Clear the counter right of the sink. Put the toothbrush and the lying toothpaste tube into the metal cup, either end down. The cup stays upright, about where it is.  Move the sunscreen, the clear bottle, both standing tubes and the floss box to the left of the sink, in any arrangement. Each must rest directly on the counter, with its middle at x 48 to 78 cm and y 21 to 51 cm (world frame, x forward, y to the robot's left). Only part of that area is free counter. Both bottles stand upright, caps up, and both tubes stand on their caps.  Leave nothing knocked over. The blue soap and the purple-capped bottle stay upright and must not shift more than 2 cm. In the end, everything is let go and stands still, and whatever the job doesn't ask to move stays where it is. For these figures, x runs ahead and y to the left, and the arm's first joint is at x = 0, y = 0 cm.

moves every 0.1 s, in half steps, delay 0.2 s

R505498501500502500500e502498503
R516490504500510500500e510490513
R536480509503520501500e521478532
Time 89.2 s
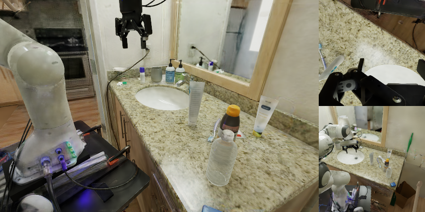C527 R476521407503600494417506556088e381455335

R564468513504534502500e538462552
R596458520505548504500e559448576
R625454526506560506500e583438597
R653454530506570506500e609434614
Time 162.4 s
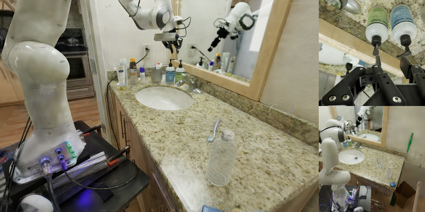C527 R529539530530586540414507550039e442460410

R635592304452504517500e559536498
R628596261447504524500e566540494
R596572317458502520500e554534496
R595570283457504525500e559538490
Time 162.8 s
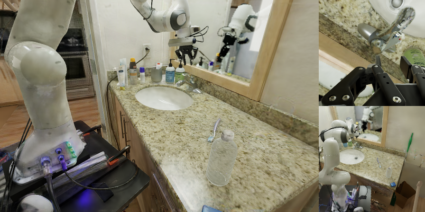C527 R547553499523596515414513549039e449463408

R574564261457504533500e562540487
R561560227452504540500e565542480
R549542304468502528500e553536487
R536532321472504528500e550538487
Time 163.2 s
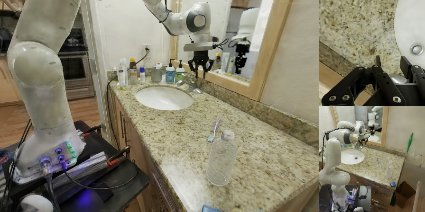C527 R558564462507599491413511549039e456465404

R518524343475504529500e545536490
R509518355477504528500e542534492
R515514391482502520500e535532496
R520510439487500510500e526528501
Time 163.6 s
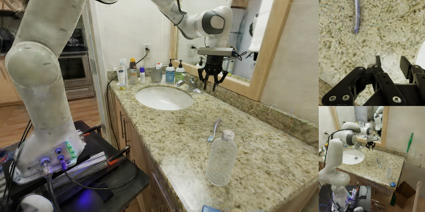C527 R560568431489597476413502550039e462468400

R520508479492498502500
R520506498495498499500
R520506502495498499500
R521504499
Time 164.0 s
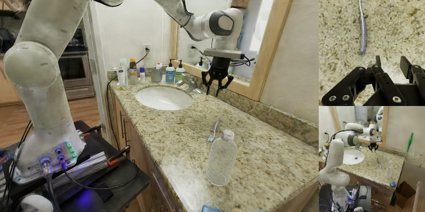C527 R560569420481594473414498551039e464469398

R521506499
R520506498
R515506498
R510504497
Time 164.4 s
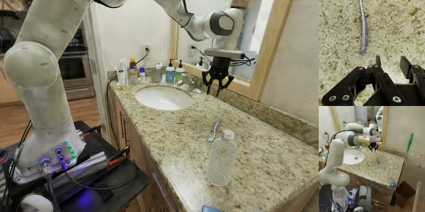C527 R561569420481594472414498551039e465470399

R505500497
R501496497
R498496497
R496496498
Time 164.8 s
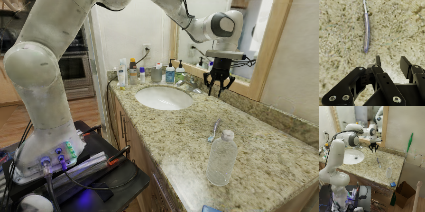C527 R562570420482594470413499550039e466472400

R497498499
R496498500
R496498500
R496498500
R496498500
R496498500
R496498500
R496498500
R496498500
R496498500
R496498500
R496500500
R496502500
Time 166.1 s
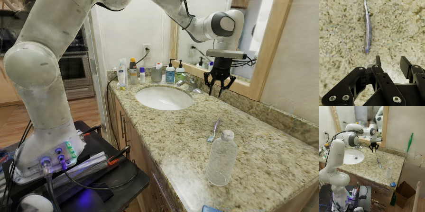C527 R563569420482594470414500550039e466472400

R496502500
hold
hold
hold
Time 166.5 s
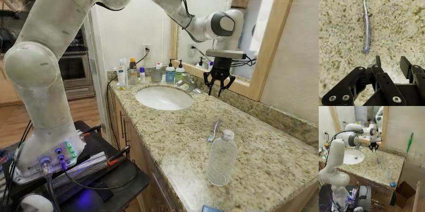C527 R562569420482594470413499550039e466472400

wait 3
R510520478
R517538455
R522544447
R527560440
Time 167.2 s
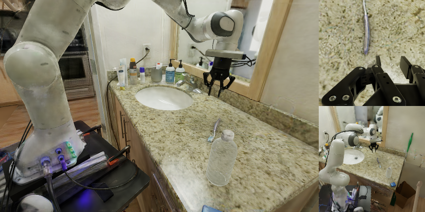C527 R562570419482594470414499551039e466472399

R530570440
R529570450502494499500
R525574464502494499500
R520570479500494500500
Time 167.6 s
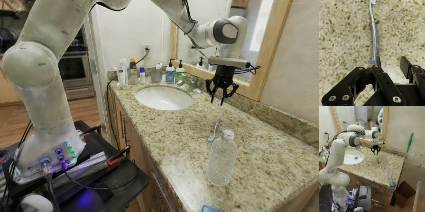C527 R564577411481594470415500552039e468472397

R519564489500494500500
R518556494500494500500
R520548495502494499500
R519540493
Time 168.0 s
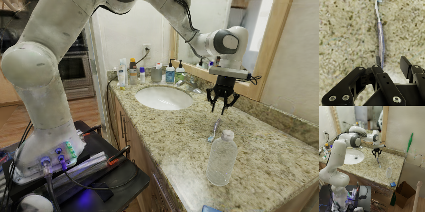C527 R564585407481594470415500552039e470475397

R518530494
R516528495
R517530497
R515532498
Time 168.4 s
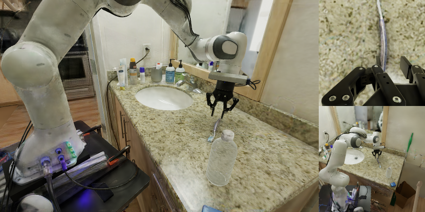C527 R565590407482594470414500552039e471477398

R515536498
R515530498
R516524500
R516518500
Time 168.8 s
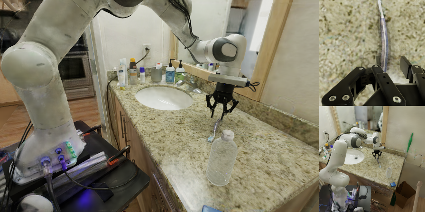C527 R565592406482594470414500551039e471477398

R516516500
R516514500
R516514500
R514514501
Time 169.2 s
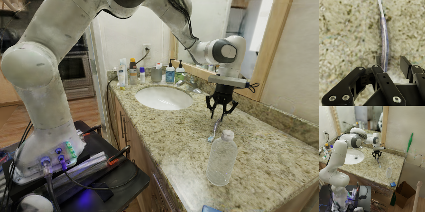C527 R565593406482594470414500551039e472478398

R513510502
R510506506
R509502507
R504500507
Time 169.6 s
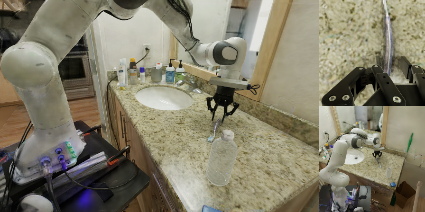C527 R566594405483594470413500550039e472479398

R500498504
hold
R496498500
R495498499
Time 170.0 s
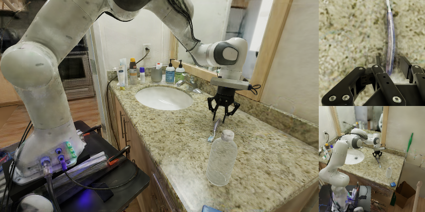C527 R567595406483594471413500549039e473480398

R495498499
R495498499
R495498499
R496498498
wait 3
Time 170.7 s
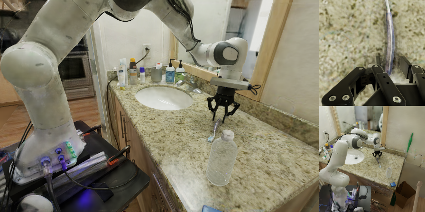C527 R567595406483594470413500550039e473480398

hold
R498498501500500500462
R498498501500500500462
R500498500500500500464
R500498500500500500474
R500498500500500500483
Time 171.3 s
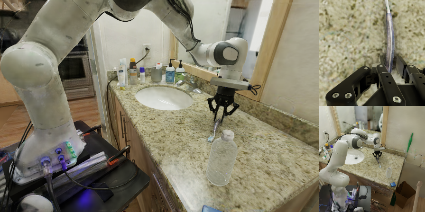C527 R567595406483594470413500550022e473480398

R500498500500500500489
R500498500500500500490
R500498500500500500490
hold
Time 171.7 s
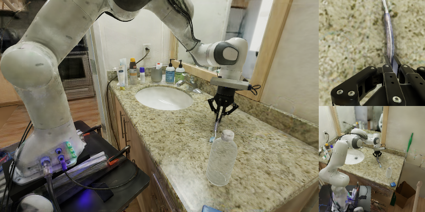C527 R567595406482594470413499550011e473480398

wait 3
R498488501
R498476501
R479438503
R458404508
R426386516
R396382517
R371392518
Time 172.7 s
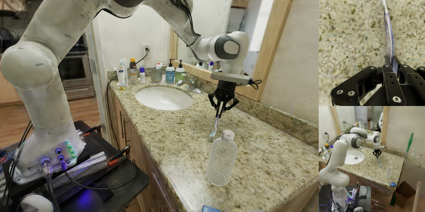C527 R566587407482594471413499550011e470476397

R358404512
R352414509494500497490
R350422505495500496490
R387448497495502496490
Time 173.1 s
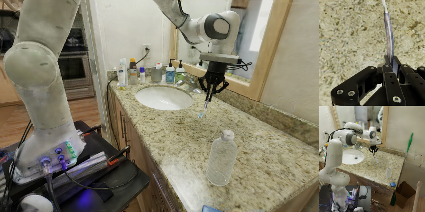C527 R551570413481594472413497549011e458462394

R425472491
R460494484
R481508483
R491512485495500496490
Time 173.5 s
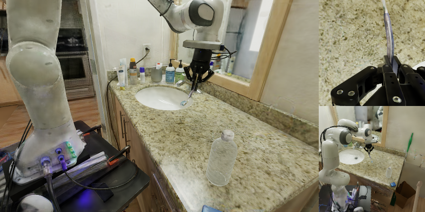C527 R537561415481594472413497549011e447453390

R496512489495500496490
R500508493
hold
hold
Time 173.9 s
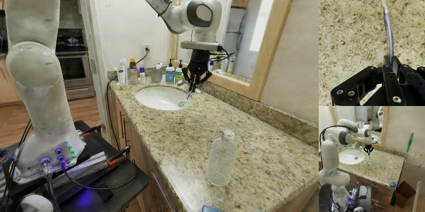C527 R535562413481594470413498550011e445452389

R501496502
R500496500
hold
hold
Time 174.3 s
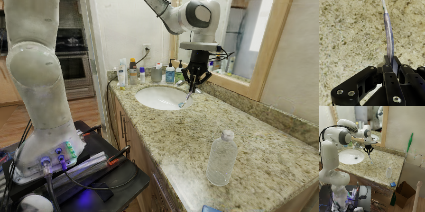C527 R535562413483594470413500550011e445452389

hold
hold
hold
hold
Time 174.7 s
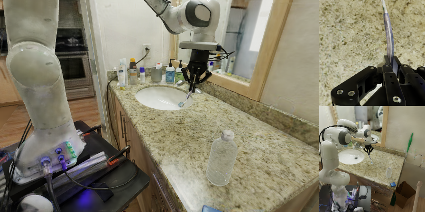C527 R535562413483594470413500550011e444452388

hold
R504502514502498499490e502502503
R510506545506494494490e502504508
R516510598513488487490e503504512
R517514658523482480490e504506519
R511512719533478473490e504510523
R497506769543476470490e505512527
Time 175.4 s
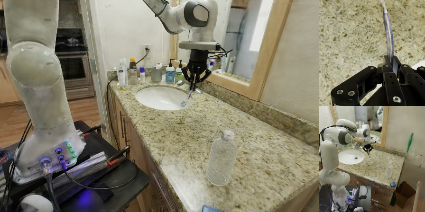C527 R536562417487595472412502547011e444452389

R478490808554474470490e508514530
R479492724543482482490e511512522
R461474737548482483490e511512522
R443450761558482484490e511514522
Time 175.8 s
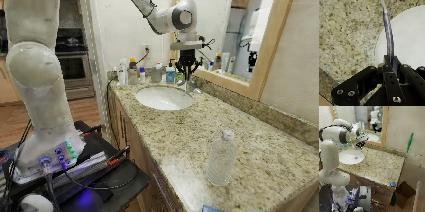C527 R535561460509599493406510534011e443452393

R455456706547486489490e513512518
R420432733555486491490e511512519
R397404749563484493490e512514521
R422420695552488497490e515514517
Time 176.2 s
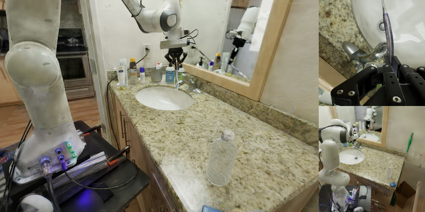C527 R527555491518597517404513527011e442453396

R398398700557488501490e513514518
R384374697562488503490e513514518
R363346704570488505490e513514518
R400384645551492507490e515512514
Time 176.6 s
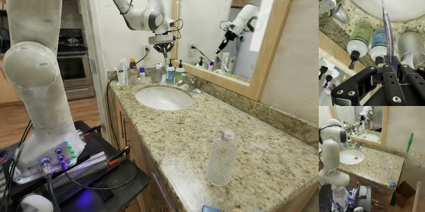C527 R510542523521588544403512521011e440453398

R406384621547492509490e514512512
R424388599544494511490e518512510
R433390586542496512490e519512509
R452414564533498513490e518512508
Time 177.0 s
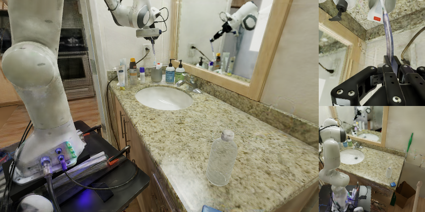C527 R487521549517569570402507516011e439453399

R484446540521500511490e520512507
R509472523512502509490
R523484515507502508490
R523488512505502509490
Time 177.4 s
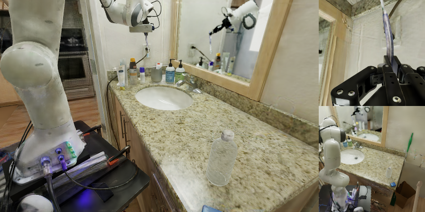C527 R476510557513559580401503514011e438453400

R522488513504502507490
R519488512504502507490
R516490511503500505490
R510494508
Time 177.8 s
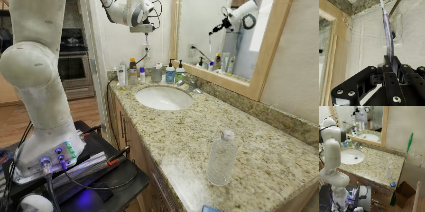C527 R477509558513558581401502515011e439453400

R505498504
hold
R497504499
R496502498
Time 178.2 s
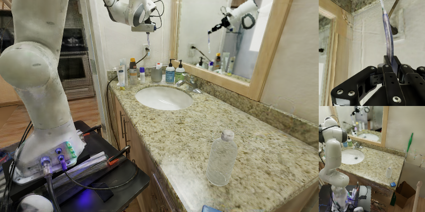C527 R479508559512556582401499516011e441455401

R498502497
hold
hold
hold
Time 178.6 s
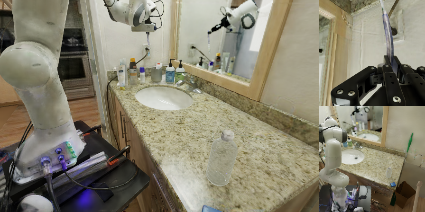C527 R479508559511557582401499515011e442455401

hold
hold
hold
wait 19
R525512511501502502490
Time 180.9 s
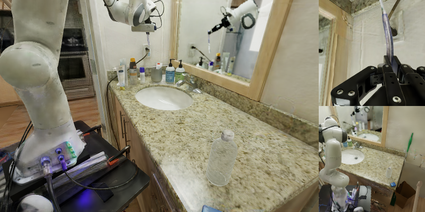C527 R479508559512557581401500515011e441455400

R549526520502504503490
R560532527503504505490
R567542539504502507490
R572548550505500509490
R567548554507500508490
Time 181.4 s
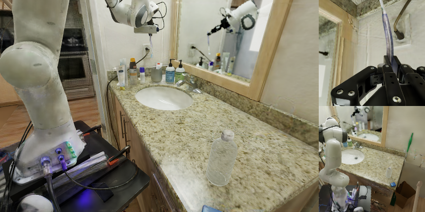C527 R485511558514558580402499517011e443456401

R563562551506498506490
R557572545506498506490
R547568540506498503490
R534566533508500502490
